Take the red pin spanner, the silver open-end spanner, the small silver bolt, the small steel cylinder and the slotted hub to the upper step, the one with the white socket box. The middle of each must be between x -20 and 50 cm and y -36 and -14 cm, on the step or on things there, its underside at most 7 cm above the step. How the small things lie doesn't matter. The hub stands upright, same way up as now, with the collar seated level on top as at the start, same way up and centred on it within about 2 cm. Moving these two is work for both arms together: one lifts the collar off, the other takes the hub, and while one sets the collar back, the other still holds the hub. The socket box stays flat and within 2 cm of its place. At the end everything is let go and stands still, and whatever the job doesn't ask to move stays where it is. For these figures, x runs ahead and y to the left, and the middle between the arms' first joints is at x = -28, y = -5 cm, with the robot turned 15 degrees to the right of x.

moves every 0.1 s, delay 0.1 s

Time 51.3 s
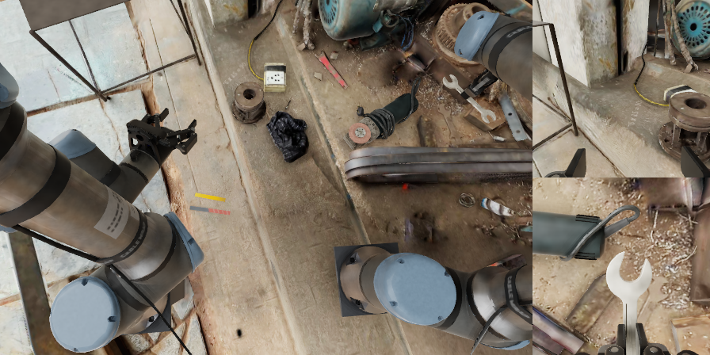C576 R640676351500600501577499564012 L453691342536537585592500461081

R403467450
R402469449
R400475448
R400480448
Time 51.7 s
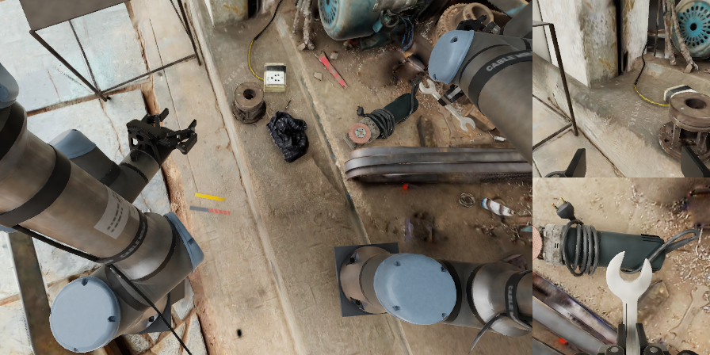C576 R617667340500600501577499564012 L453691342536537585592500461081

R399490447
R399499447
R400513448
R401524448
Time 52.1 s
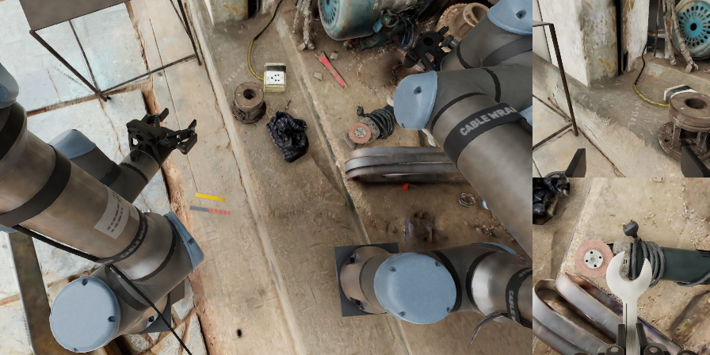C576 R592663329500600501577499564012 L453691342536537585592500461081

R403534449
R405540450
R406544451
R407547451
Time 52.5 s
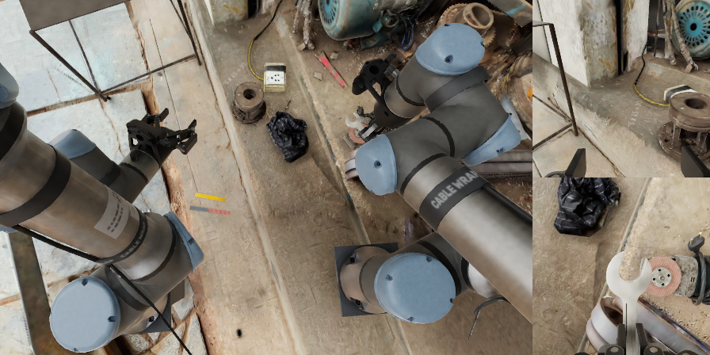C576 R568670317500600501577499564012 L453691342536537585592500461081

R407548452
R408550452
R418559457
R429567461
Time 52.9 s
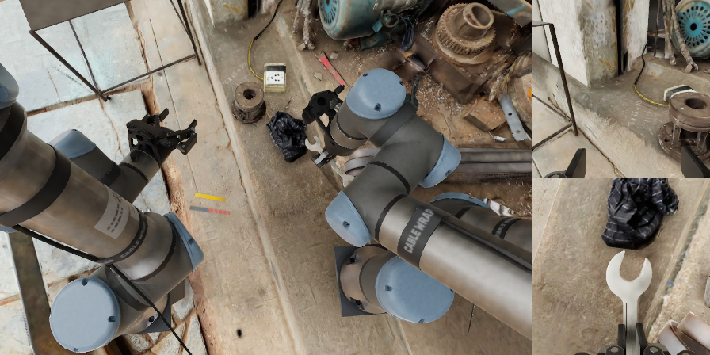C576 R545681306500600501577499564012 L453691342536537585592500461081

R450581471
R468593480
R483595488
R493593492
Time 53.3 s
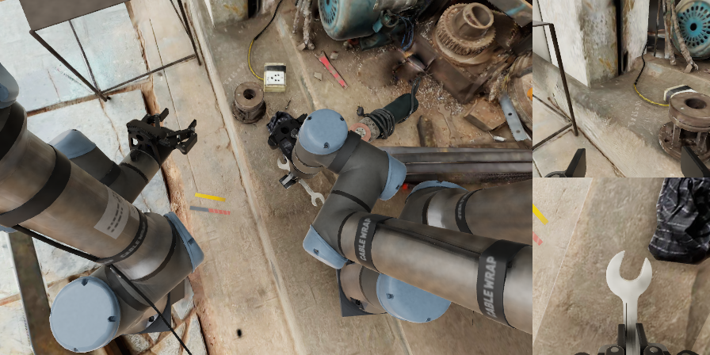C576 R530699299500600501577499564012 L453691342536537585592500461081

R499580495
R502569496
R503552497
R503538498
